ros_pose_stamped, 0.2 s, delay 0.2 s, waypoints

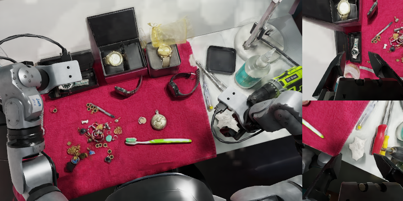R 183 -239 64, 14 10 -99, 51 -86 -1, 76. L 377 180 125, 31 -27 -91, -95 -2 -32, 54. Camera 104 9 699, 28 -6 -96, -21 -98 0
right_pose: {position: {x: 0.1834, y: -0.2392, z: 0.0636}, orientation: {x: -0.961, y: -0.262, z: -0.082, w: 0.028}}
right_gripper: {position: 0.0758}
left_pose: {position: {x: 0.3774, y: 0.1803, z: 0.1249}, orientation: {x: -0.684, y: 0.698, z: -0.212, w: 0.017}}
left_gripper: {position: 0.0543}

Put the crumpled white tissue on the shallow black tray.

right_pose: {position: {x: 0.1860, y: -0.2395, z: 0.0436}, orientation: {x: -0.962, y: -0.261, z: -0.082, w: 0.027}}
right_gripper: {position: 0.0693}
left_pose: {position: {x: 0.3771, y: 0.1802, z: 0.1248}, orientation: {x: -0.683, y: 0.698, z: -0.212, w: 0.024}}
left_gripper: {position: 0.0553}
